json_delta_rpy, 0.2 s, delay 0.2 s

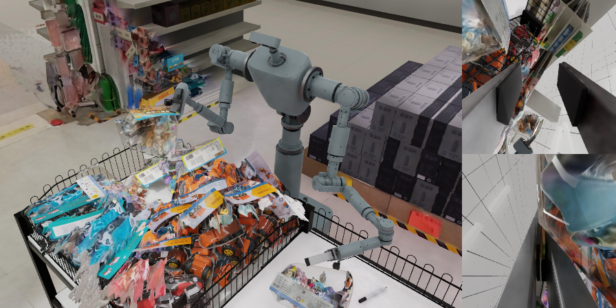R 585 -131 645, 78 60 16, 26 -8 -96, 0. L 581 594 283, 84 -54 -10, 40 46 79, 40. Camera 1531 1061 1458, -61 -56 -56, -67 74 0

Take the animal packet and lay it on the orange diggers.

{"right": {"position": {"x": 1.5, "y": 22.3, "z": 13.9}, "rotation": {"roll": 0.9, "pitch": -0.4, "yaw": 0.4}}, "left": {"grip": 0.46}}
